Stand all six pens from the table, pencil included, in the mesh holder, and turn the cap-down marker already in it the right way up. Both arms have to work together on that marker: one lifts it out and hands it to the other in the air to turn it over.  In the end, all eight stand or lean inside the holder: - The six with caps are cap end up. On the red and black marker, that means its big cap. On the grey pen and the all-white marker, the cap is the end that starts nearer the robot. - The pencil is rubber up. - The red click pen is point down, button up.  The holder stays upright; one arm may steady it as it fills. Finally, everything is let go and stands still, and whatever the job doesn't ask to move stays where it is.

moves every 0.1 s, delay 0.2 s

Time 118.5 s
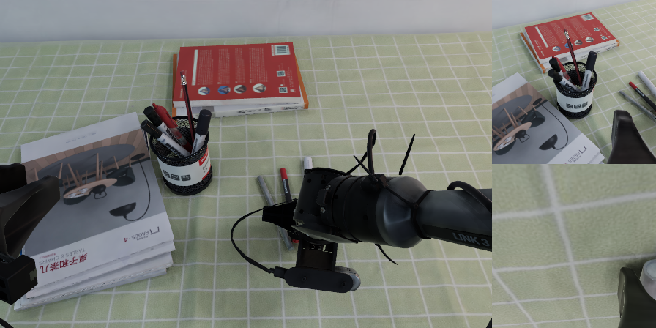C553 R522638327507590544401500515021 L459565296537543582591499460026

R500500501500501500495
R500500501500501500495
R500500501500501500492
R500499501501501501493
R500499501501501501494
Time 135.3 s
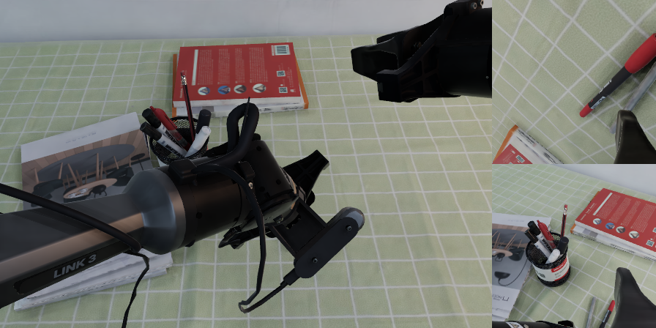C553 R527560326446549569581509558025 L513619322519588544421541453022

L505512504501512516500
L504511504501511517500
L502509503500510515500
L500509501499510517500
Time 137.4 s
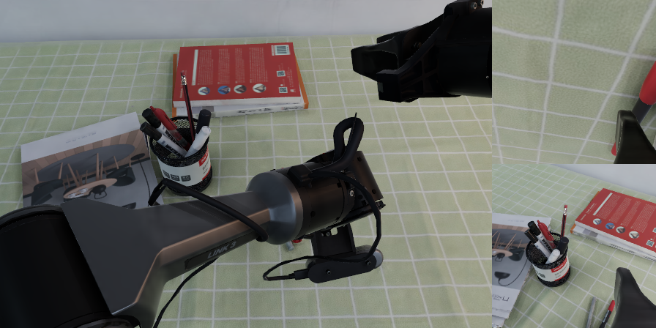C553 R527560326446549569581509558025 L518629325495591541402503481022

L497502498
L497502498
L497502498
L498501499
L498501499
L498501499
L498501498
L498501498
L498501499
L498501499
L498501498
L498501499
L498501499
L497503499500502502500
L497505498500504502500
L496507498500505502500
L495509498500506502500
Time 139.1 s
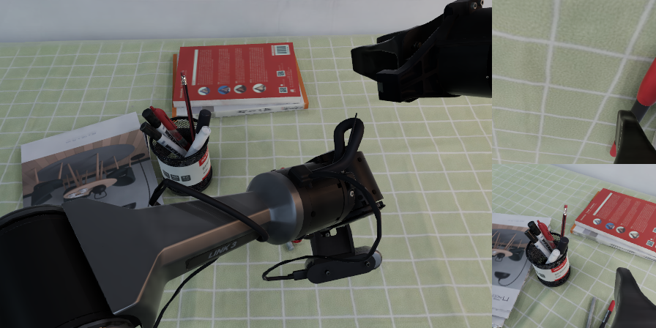C553 R527560326446549569581509558025 L518630325495591541402502482022

L495508499500506501500
L495506500500506501500
L495502501501504501500
L496499501
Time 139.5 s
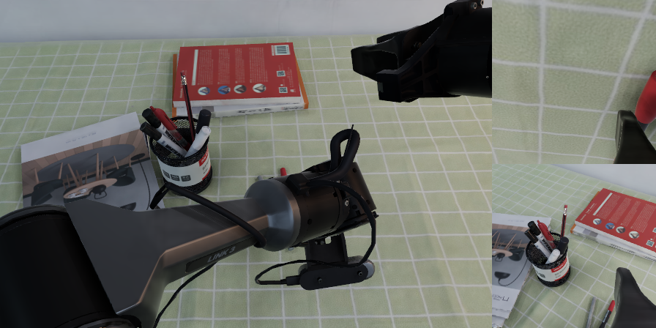C553 R527560326446549569581509558025 L518633324496591540401501488022

L496498502
L496498502
L495501501
L496504501
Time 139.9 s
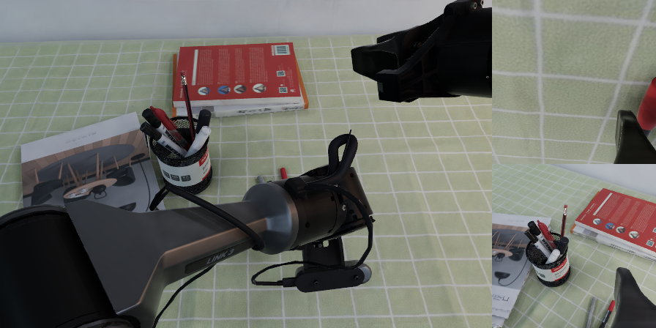C553 R527560326446549569581509558025 L518634324496591541400501490022

L496506501
L496508501
L495510501
L495512500
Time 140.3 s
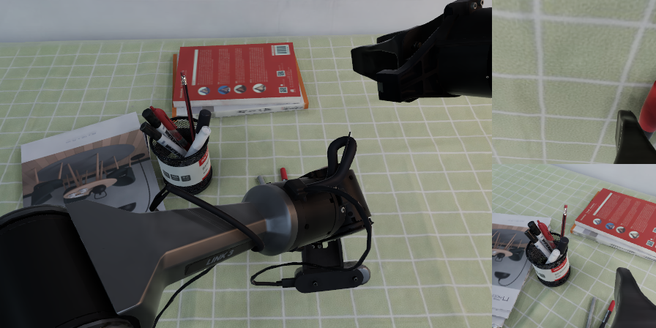C553 R527560326446549569581509558025 L518634324497591542400501491022

L495510500
L495512500
L494515499
L494515499
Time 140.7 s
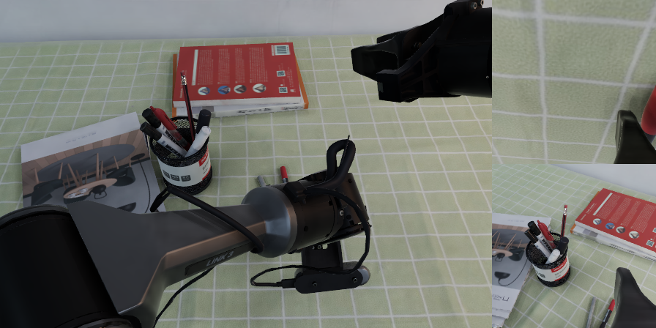C553 R527560326446549569581509558025 L518635325498590543400502491022

L494515499
L493515498498499502500
L493515497497499502500
L494514497497499502500
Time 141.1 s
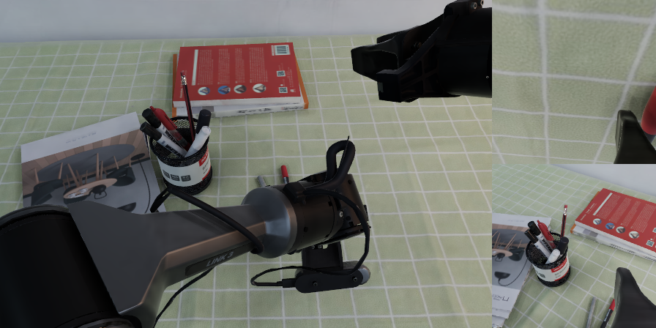C553 R527560326446549569581509558025 L518635325499590544400503491022

L494514497497499502500
L493514498498499502500
L493514498498499502500
L493515497497499502500
L494515497497499502500
L494514497498499502500
L493514497498499502500
L493515497497499502500
L493515497497499502500
L493505497497499502500
L493496497498499502500
L493488498498499502500
L494480499
L495481499
L496486501
L496492501
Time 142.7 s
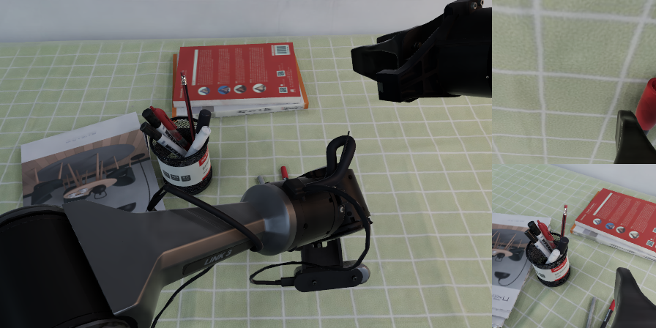C553 R527560326446549569581509558025 L518632324498591542400501492022

L496495501
L496496501
L496496501
L496496501
L496496501
L497496501
L497496501
L498497501
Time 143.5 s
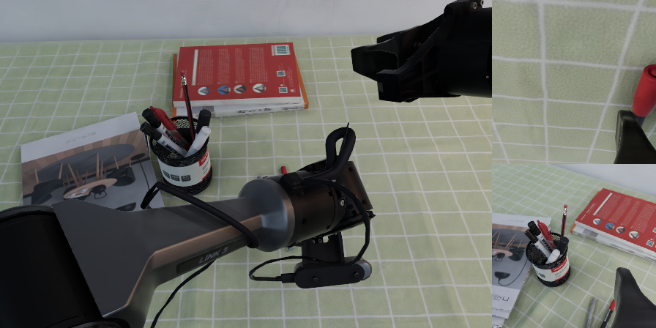C553 R527560326446549569581509558025 L517631324498591542400501492022

L499497501
L499497501
L499498501
L499498501
L499498500
L499498500
L499498500
L499498501
L499498500
L499498500
L499498500
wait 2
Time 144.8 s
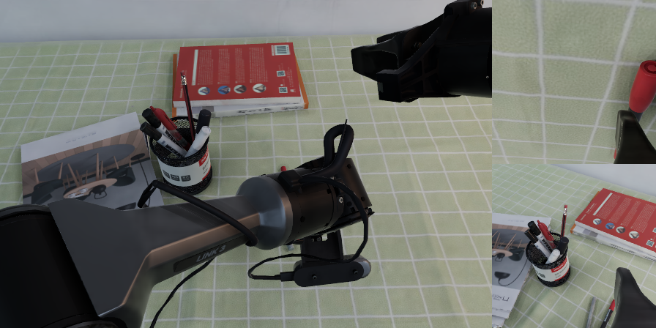C553 R527560326446549569581509558025 L517630325497591542400501491022

hold
L499502502
L499505503
L499507504
L500510504
L500512504
L500515504
L500513503
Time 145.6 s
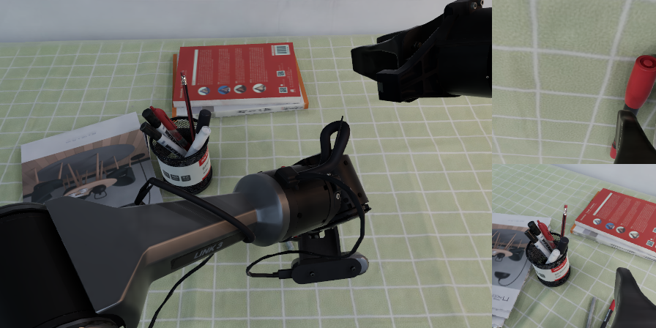C553 R527560326446549569581509558025 L516630326497591542401501490022

L500511502
L500509500
L500508500
L500508500
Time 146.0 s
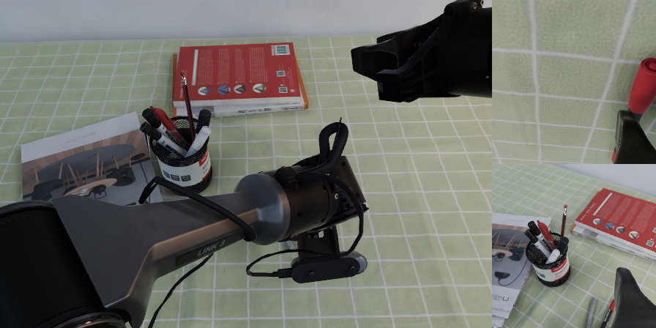C553 R527560326446549569581509558025 L516632326497591542401502490022

L500508500
L500508500
L500508500
L499507500
L499505500
L499503500
L499502500
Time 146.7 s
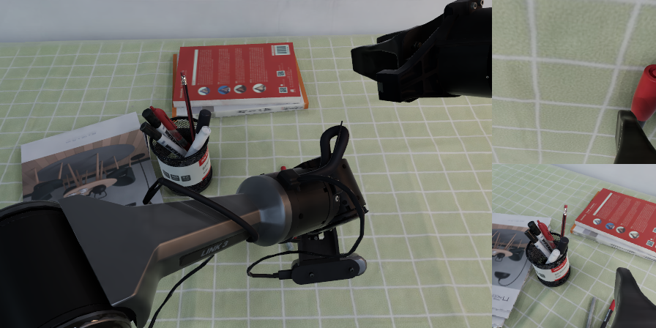C553 R527560326446549569581509558025 L517633326497591541400501490022

L499502500
hold
hold
hold
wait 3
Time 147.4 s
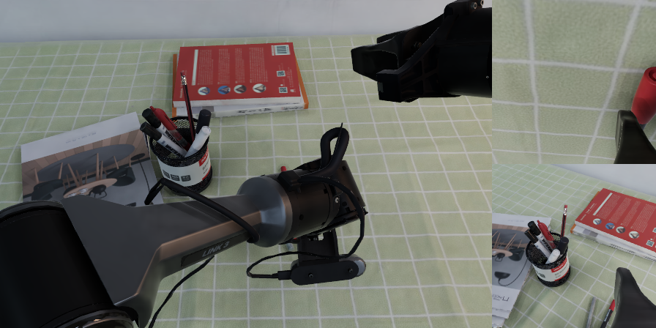C553 R527560326446549569581509558025 L516634326497591541400501490022

L500503500
L501506500
L501509500
L502509499
L501507499
L502506500500499500500
L502507500
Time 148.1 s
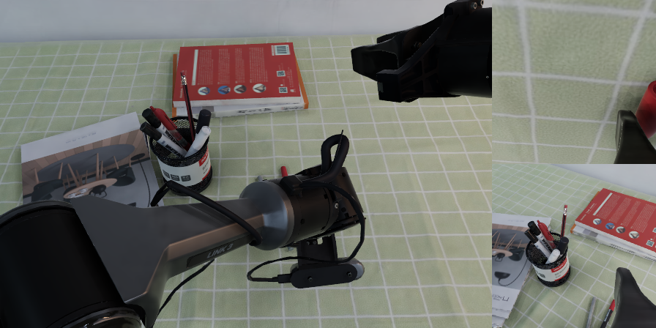C553 R527560326446549569581509558025 L516637326497591541400501490022

L502506500
L502502500
L502500500
hold
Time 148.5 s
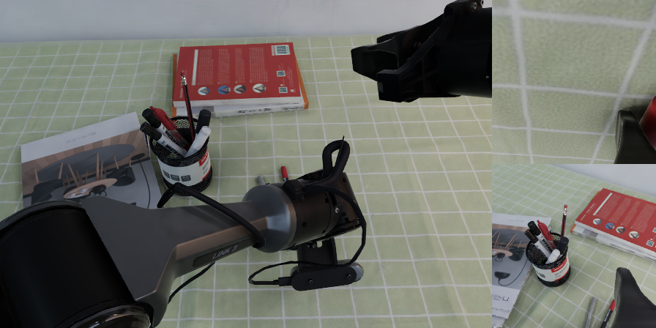C553 R527560326446549569581509558025 L516639327496591541401501489022

L502500499
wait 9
L501500500500500500495
L501500500500500500495
L501500500500500500492
L500500500500500500492
L500500500500500500493
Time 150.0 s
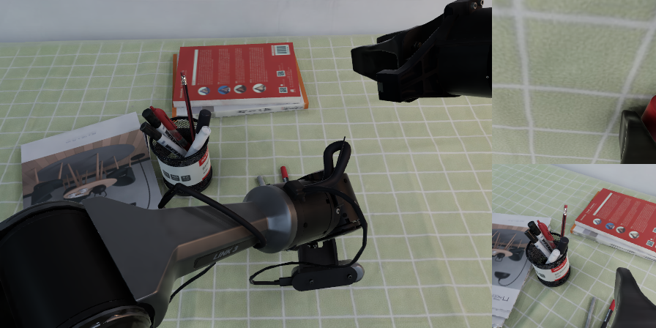C553 R527560326446549569581509558025 L517639327496591542401501489016

L500500500500500500495
L500500500500500500495
L500488500500500500506
L500476500
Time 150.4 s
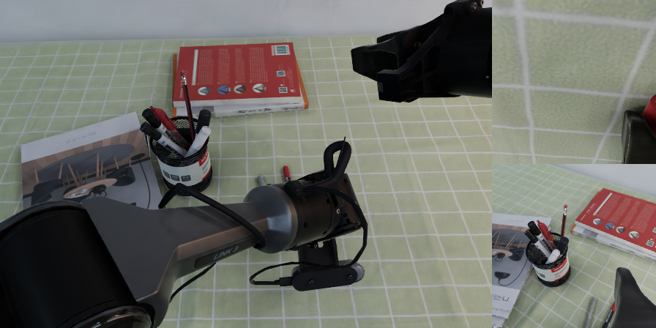C553 R527560326446549569581509558025 L517639327496591542401500489015

L498463504504496494500
L495454508508492488500
L493449511511489482500
L489450512511488481500
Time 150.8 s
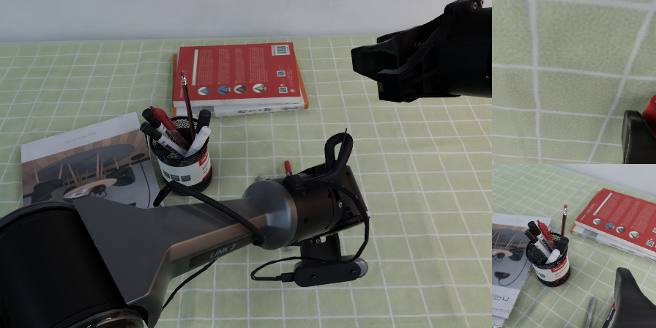C553 R527560326446549569581509558025 L517631327499590544401505487015

L488452511510488479500
L487453511509487478500
L486454509507487478500
L486455507506487477500
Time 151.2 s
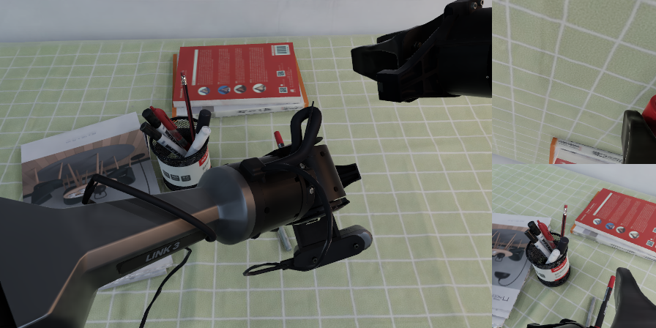C553 R527560326446549569581509558025 L516619329509585552406525477015

L485456505505488477500
L484458504504488477500
L484460503503487476500
L484461502501487475500
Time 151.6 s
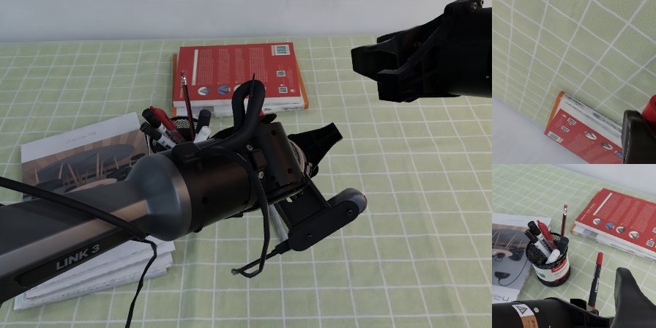C553 R527560326446549569581509558025 L512606331521578559418547468015

L484464501500487475500
L484465500500487475500
L483467500499487475500
L483468499499487475500
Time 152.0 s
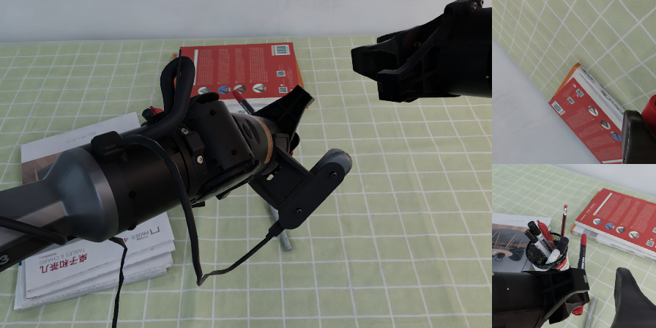C553 R527560326446549569581509558025 L508595331532570564439567457016

L482470499499487475500
L482471499499488475500
L482473500498488474500
L482474500498488474500
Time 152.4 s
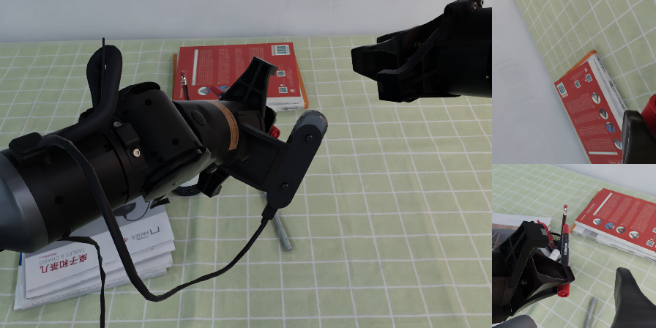C553 R527560326446549569581509558025 L503587331539562568464578449016

L482477500497487474500
L481478499498487475500
L481480500497487475500
L480481500497487475500
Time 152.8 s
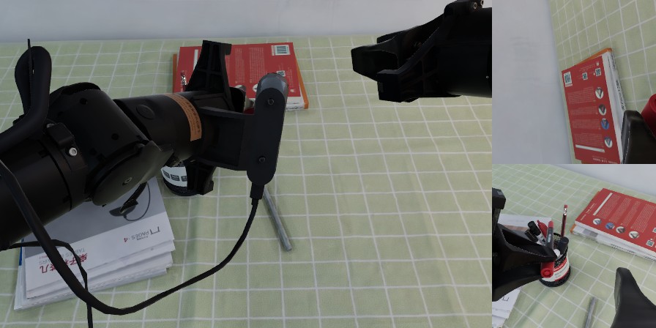C553 R527560326446549569581509558025 L498581331544555571491582443016

L480482501497487474500
L479483501498487474500
L479485501498486474500
L479486501498486475500
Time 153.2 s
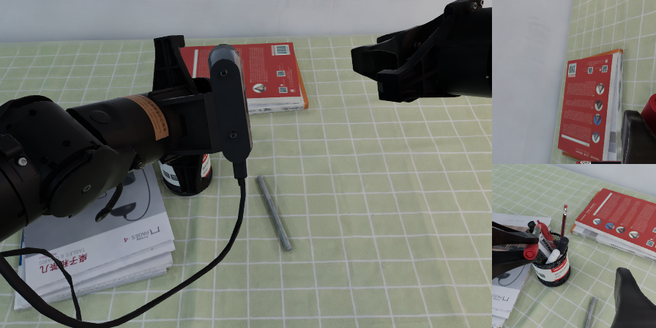C553 R527560326446549569581509558025 L493578331546547575519577440016

L479487501497487475500
L478487501498487476500
L478487502498487475500
L478487502498487474500
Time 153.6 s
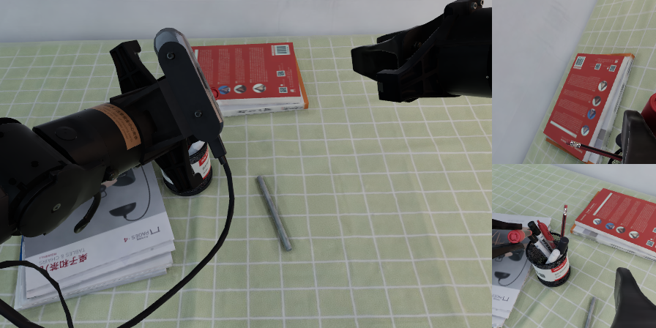C553 R527560326446549569581509558025 L487577332545540579545567441016

L479486502498487474500
L479486501498488474500
L480483502498488474500
L480481502498488474500
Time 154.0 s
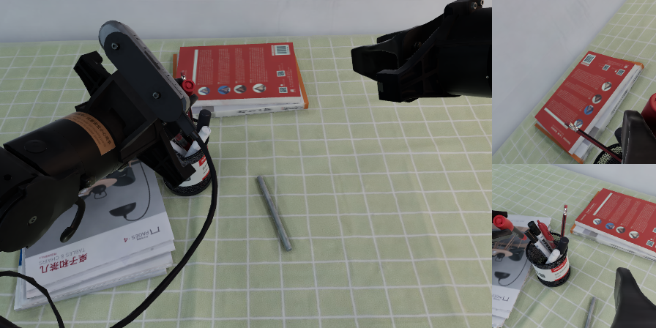C553 R527560326446549569581509558025 L482576332544534583565552444016

L481476503499489474500
L481473503499489474500
L486481503499492482500
L490490502500495490500
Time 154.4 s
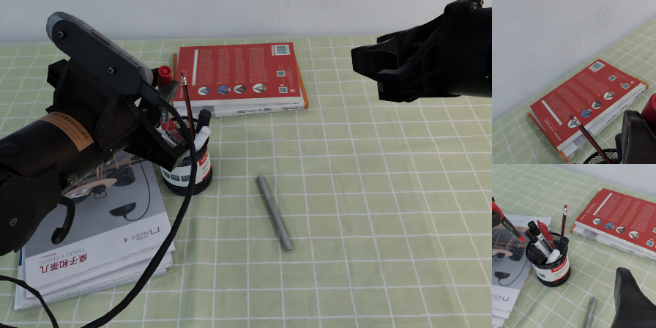C553 R527560326446549569581509558025 L477571334541527587583528452016

L494492501501497495500
L495494501501498497500
L495498502
L495498502
